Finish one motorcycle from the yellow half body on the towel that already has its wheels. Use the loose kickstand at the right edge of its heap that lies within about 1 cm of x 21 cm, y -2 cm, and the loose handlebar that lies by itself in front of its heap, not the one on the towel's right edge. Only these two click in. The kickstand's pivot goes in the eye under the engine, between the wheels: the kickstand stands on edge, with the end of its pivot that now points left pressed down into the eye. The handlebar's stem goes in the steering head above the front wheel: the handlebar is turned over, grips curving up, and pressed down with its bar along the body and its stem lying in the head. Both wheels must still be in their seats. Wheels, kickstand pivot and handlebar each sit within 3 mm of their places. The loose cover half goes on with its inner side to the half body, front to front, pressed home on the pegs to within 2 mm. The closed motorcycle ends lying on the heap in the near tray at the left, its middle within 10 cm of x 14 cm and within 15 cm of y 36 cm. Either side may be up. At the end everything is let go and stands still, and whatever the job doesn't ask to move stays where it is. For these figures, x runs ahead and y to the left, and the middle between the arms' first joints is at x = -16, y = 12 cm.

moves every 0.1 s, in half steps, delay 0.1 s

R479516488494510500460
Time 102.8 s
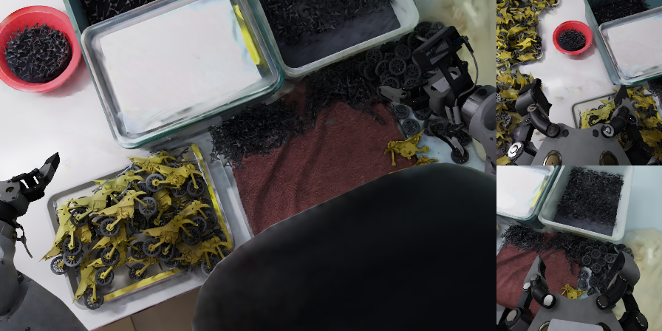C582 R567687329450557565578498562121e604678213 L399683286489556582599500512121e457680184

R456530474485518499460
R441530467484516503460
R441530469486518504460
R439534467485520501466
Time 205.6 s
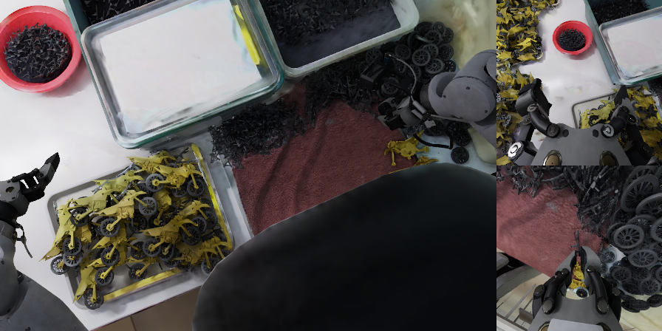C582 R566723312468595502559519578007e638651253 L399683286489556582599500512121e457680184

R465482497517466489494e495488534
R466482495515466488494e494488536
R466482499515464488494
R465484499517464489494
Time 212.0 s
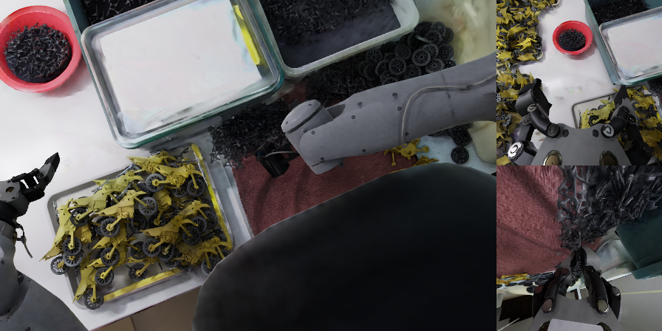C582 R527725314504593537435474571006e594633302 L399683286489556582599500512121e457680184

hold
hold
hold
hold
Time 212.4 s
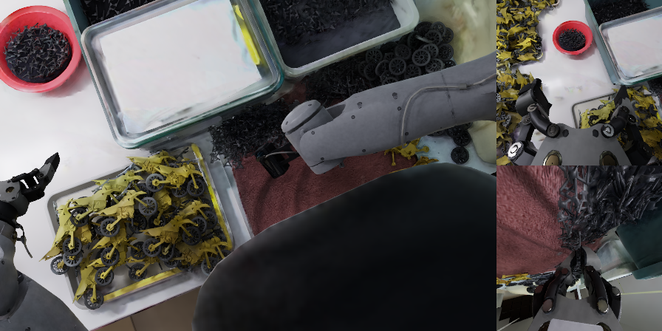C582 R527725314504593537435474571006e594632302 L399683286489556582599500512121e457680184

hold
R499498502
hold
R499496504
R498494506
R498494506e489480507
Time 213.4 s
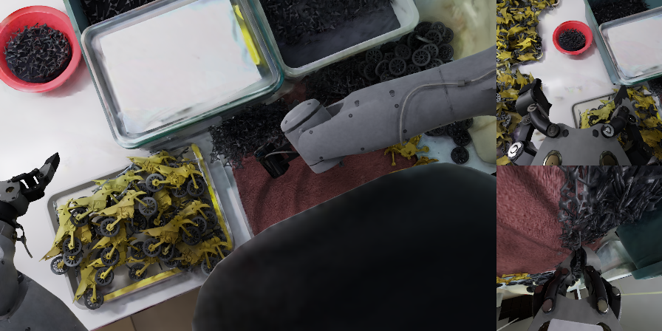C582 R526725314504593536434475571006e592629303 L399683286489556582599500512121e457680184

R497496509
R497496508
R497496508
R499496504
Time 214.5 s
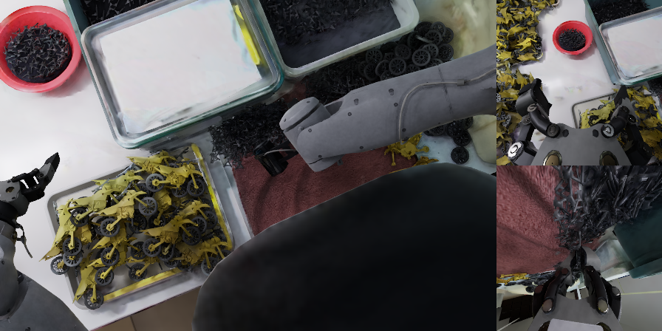C582 R526725315503593537435474571006e593629303 L399683286489556582599500512121e457680184

R505502504493502508494
R502502501490500509494
R504502501491500508494
R504500501493502508494
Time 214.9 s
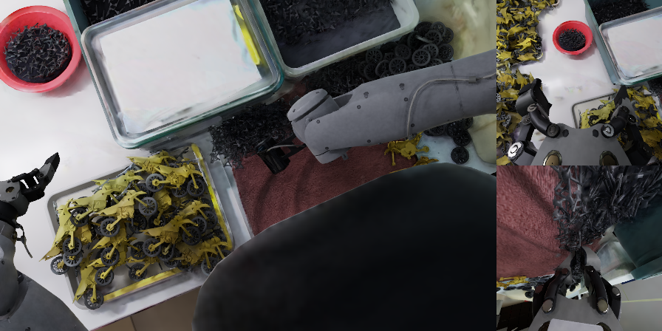C582 R526725315498595532436474573006e596629302 L399683286489556582599500512121e457680184

R504500501496502505494
hold
hold
hold
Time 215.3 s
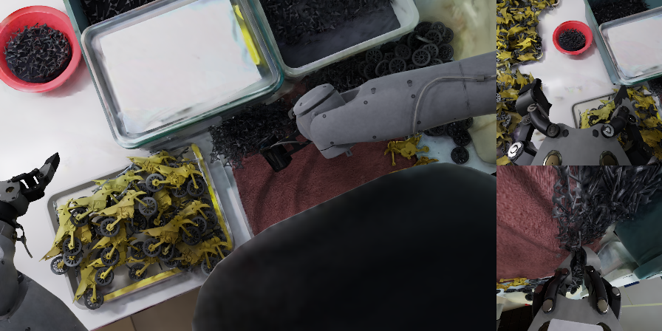C582 R527725315496595530438474574006e598629302 L399683286489556582599500512121e457680184

R501500498505502504494
R501500496513504505494
R504502495518506504494
R504502493518506504494
R503502492517506506494
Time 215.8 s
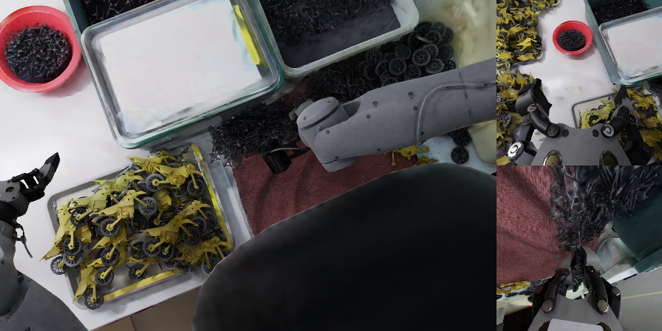C582 R527725315494592539441465573006e599630301 L399683286489556582599500512121e457680184

R503502492517506506494
R503502492518504504494
R503502491518504504494
R501504492509502503494
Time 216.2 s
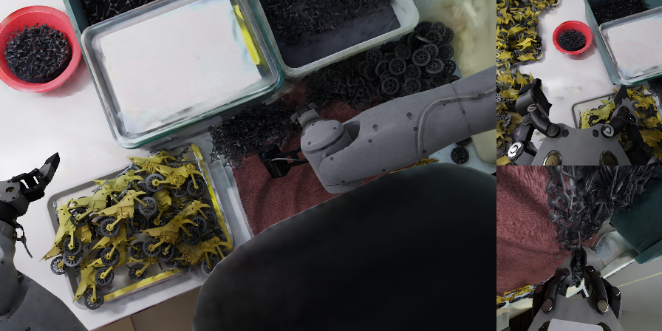C582 R528725314493585553446452570006e598633301 L399683286489556582599500512121e457680184

R499506491
R500506494
R501506496e487490506
R501506496e487490506
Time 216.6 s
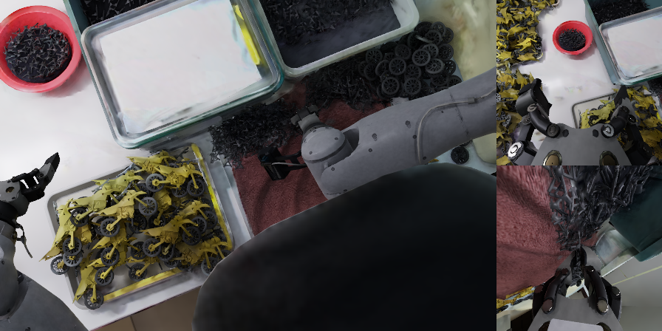C582 R528726313492584553447451570006e598634301 L399683286489556582599500512121e457680184

hold
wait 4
R500502500
R500504500
Re487492506
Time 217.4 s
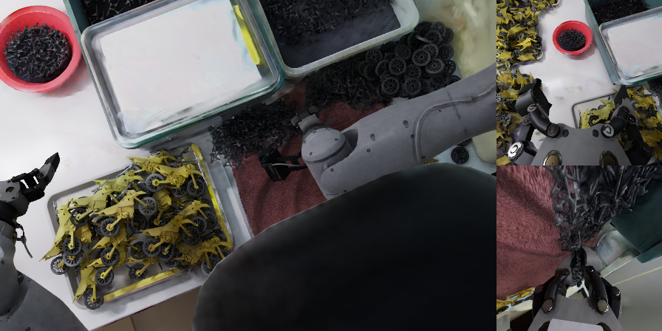C582 R528726314492584553447451569006e596632301 L399683286489556582599500512121e457680184

R501504498e485490506
hold
R498500499
hold
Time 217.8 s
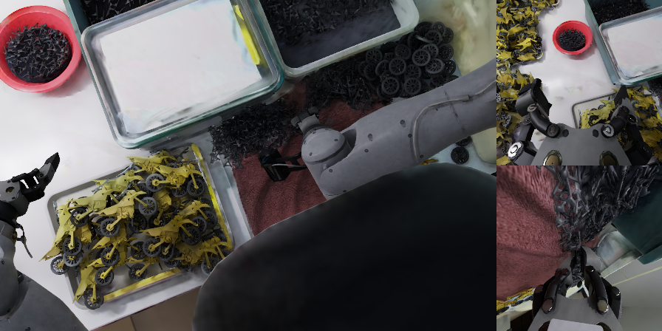C582 R527726313492584553447451569006e595631302 L399683286489556582599500512121e457680184

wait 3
R500498500
R500496500
R498492499
R498488499
R498478499e496480505
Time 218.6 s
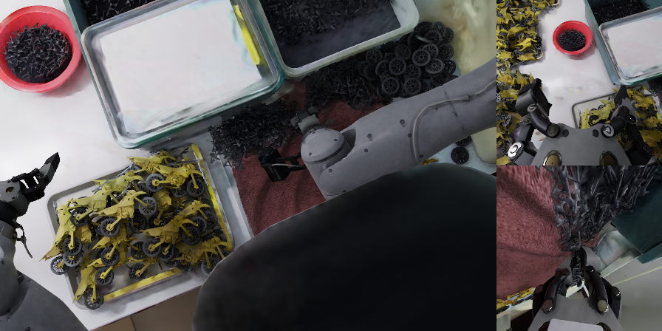C582 R527726313493584553447451569006e595630302 L399683286489556582599500512121e457680184

R502472501e498474506
R510460501
R523452499
R542460501494512504494
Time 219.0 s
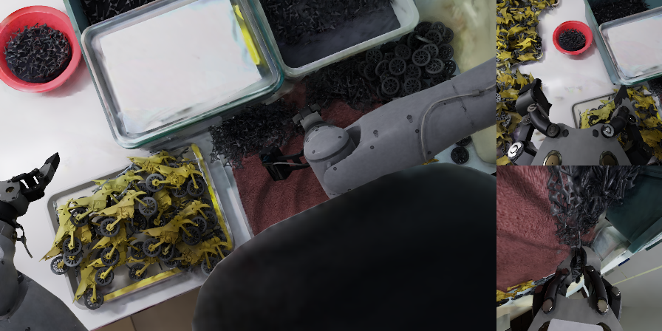C582 R529718313492584553446452569006e598625302 L399683286489556582599500512121e457680184

R552472503487524508494
R547488503483532513494
R539498505482534515494
R537504502480532514494
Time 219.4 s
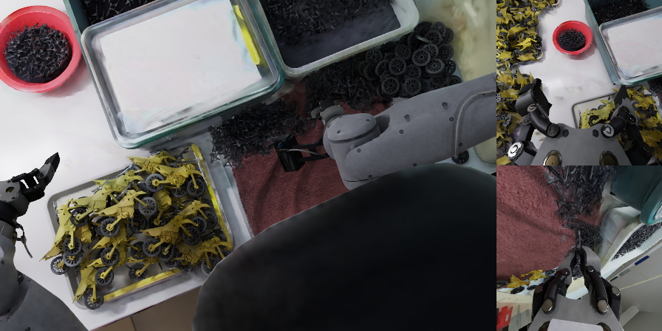C582 R538716313495590544465457583006e609622299 L399683286489556582599500512121e457680184

R537506504481532513494
R538506507481534513494
R536506506481534513494
R538506507483534513494
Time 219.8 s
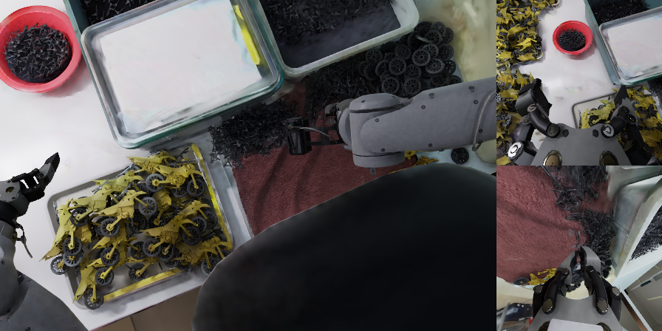C582 R545717313496595531488468594006e618622294 L399683286489556582599500512121e457680184

R538508507483534513494
R539508505480534514494
R539508505480534514494
R540506505481532513494
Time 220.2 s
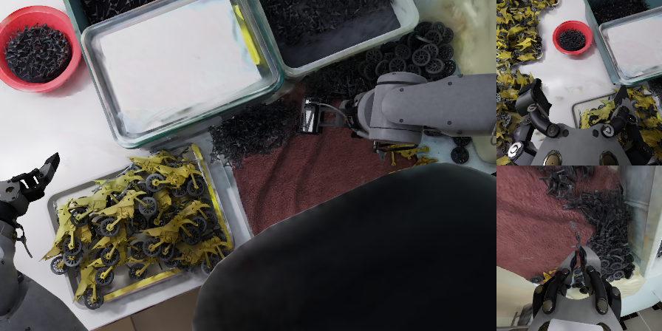C582 R551719313492598519513482597006e626622288 L399683286489556582599500512121e457680184

R540506505481532513494
R538506507483534513494
R538508507483534513494
R539508505481532513494
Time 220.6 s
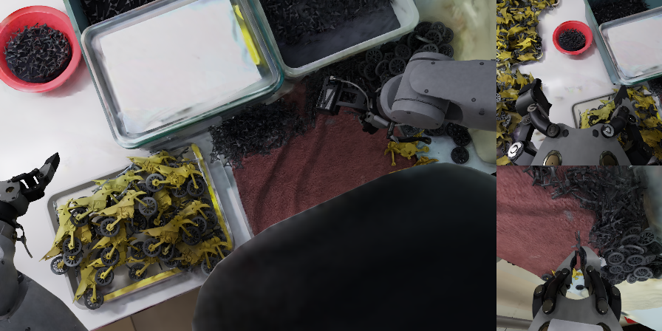C582 R557720313486599509533496594006e631621283 L399683286489556582599500512121e457680184

R540508505482534511494
R540508505482534511494
R539508505481532513494
R536512506483530511494
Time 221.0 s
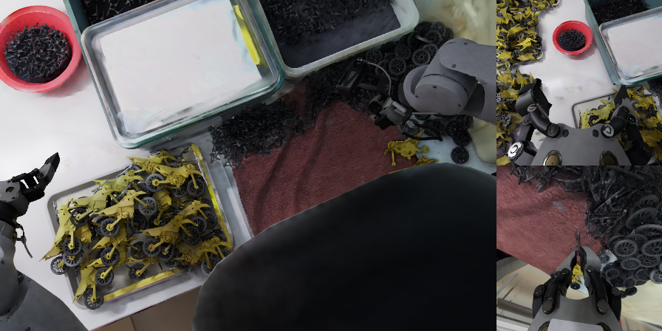C582 R565722313477597498555515582006e636621278 L399683286489556582599500512121e457680184

R532516507487526508494
R525516502489520507494
R516510501494510504494
R509510499
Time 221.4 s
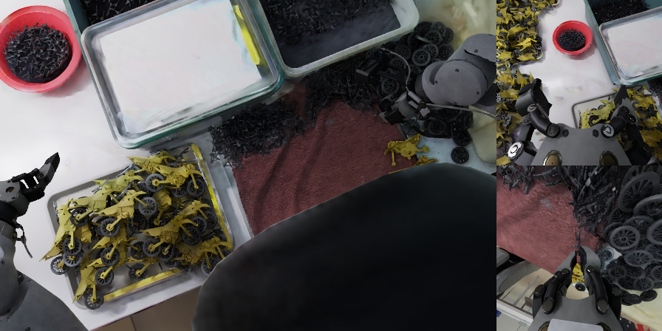C582 R569724314472596494565523572006e638621275 L399683286489556582599500512121e457680184

R503512499
R501514498
R501514498
R501514498
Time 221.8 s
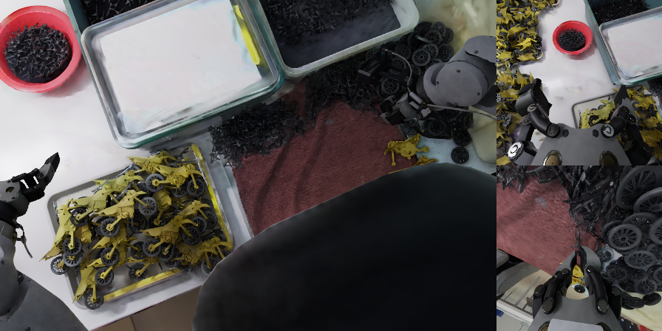C582 R570726314472596494565524572006e637621276 L399683286489556582599500512121e457680184

R501514498
R501510498
R501504498
hold
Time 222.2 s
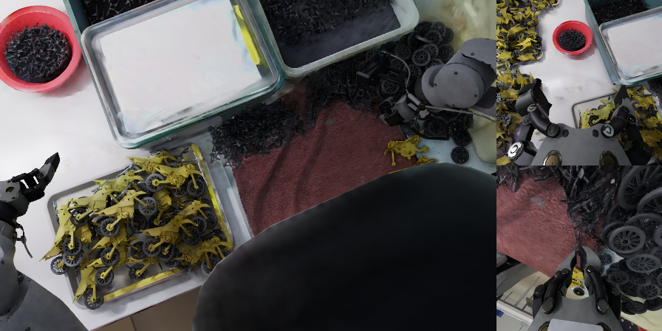C582 R570728314472596494565524572006e637622276 L399683286489556582599500512121e457680184

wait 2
R501506498496504505494
R499510497494508513494
R503512499494508511494
R505510497496506507494
